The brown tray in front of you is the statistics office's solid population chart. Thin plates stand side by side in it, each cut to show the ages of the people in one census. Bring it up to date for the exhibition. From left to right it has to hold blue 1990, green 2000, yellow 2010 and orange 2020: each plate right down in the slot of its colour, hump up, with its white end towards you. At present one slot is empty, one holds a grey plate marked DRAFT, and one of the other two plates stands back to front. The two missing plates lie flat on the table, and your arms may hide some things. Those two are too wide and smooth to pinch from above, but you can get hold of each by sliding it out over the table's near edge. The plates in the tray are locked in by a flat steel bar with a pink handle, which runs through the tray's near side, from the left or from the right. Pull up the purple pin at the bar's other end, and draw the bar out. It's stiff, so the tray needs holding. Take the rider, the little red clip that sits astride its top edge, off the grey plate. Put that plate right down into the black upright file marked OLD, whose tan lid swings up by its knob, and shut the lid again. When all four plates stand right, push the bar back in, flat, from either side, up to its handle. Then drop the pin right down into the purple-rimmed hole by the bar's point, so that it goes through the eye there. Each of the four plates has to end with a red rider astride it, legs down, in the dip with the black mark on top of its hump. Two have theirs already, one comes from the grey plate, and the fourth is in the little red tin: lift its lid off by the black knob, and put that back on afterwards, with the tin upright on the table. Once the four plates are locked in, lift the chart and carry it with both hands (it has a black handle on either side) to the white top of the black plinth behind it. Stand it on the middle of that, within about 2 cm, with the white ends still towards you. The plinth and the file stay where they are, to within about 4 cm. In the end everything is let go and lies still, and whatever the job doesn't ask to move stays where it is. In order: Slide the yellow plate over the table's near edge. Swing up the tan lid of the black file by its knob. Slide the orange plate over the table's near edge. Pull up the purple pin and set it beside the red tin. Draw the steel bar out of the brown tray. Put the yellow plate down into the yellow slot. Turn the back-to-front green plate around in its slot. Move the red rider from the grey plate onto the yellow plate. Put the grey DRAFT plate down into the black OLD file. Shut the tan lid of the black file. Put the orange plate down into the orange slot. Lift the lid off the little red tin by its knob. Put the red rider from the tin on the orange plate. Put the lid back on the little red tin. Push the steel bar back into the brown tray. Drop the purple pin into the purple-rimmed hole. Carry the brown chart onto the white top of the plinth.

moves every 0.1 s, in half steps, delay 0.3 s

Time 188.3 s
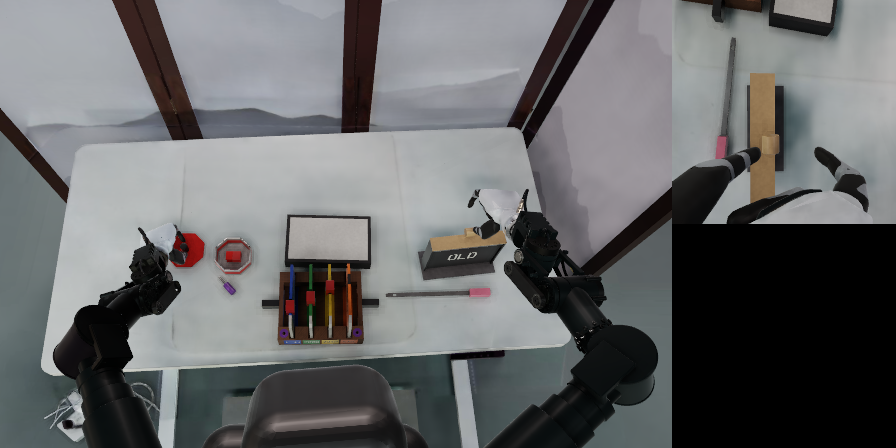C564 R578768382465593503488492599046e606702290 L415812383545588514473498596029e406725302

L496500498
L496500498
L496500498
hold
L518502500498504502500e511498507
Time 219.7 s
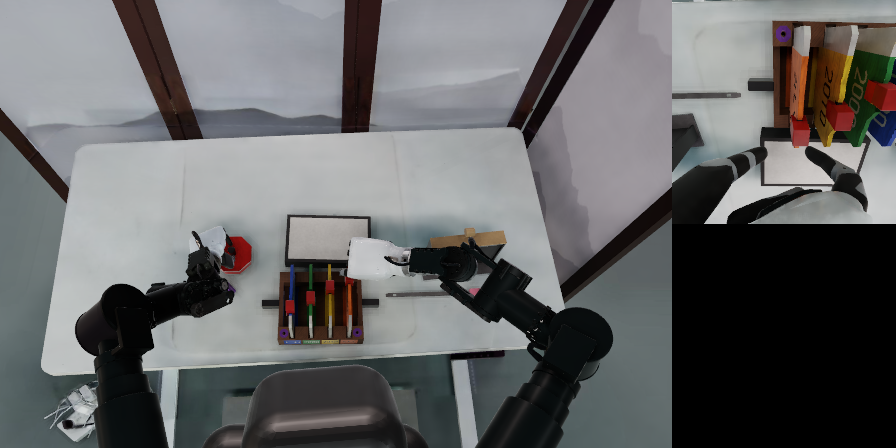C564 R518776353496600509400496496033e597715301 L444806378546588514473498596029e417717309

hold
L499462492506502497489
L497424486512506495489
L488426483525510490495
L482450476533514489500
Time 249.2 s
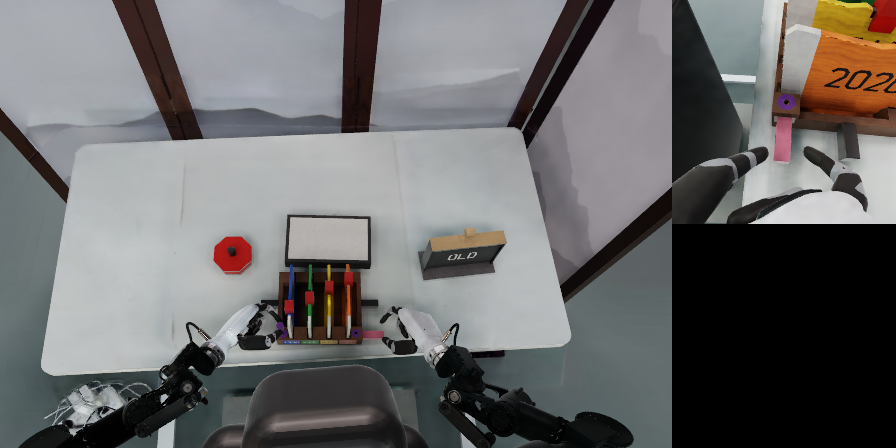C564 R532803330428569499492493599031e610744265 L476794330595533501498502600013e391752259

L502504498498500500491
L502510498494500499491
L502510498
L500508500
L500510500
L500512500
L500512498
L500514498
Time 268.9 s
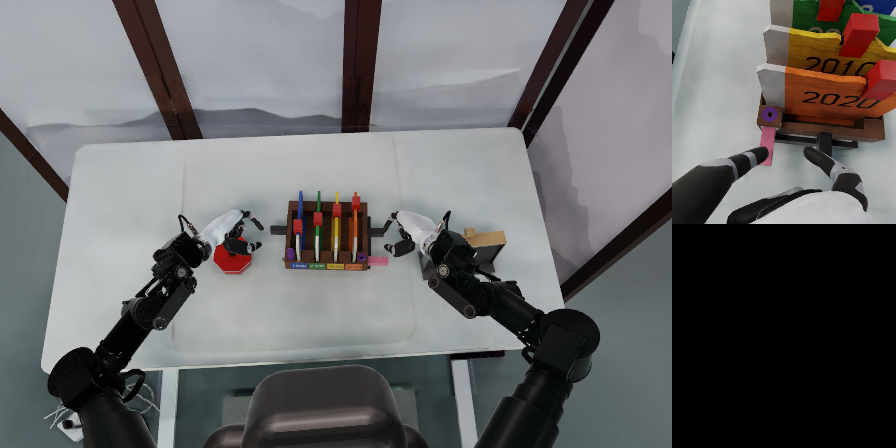C564 R533785377437578494491500600030e595720302 L463784378584555499501500600030e402744290

hold
hold
hold
hold
hold
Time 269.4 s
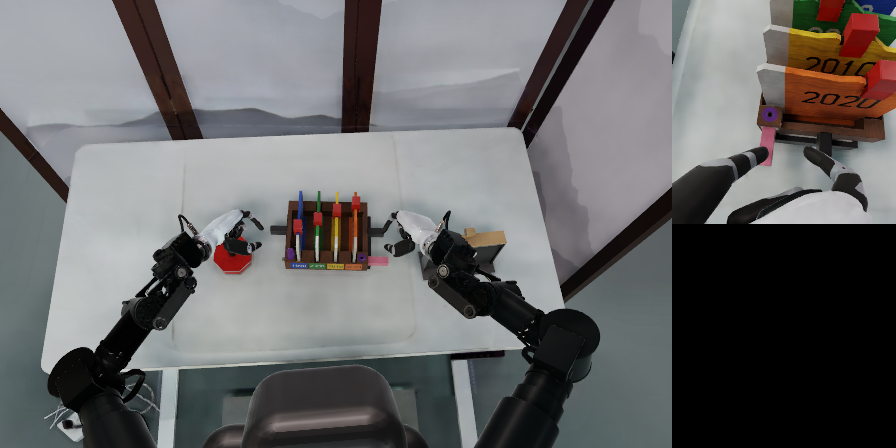C564 R533785377437578494491500600030e595720302 L463784378584555499501500600030e402744290

done
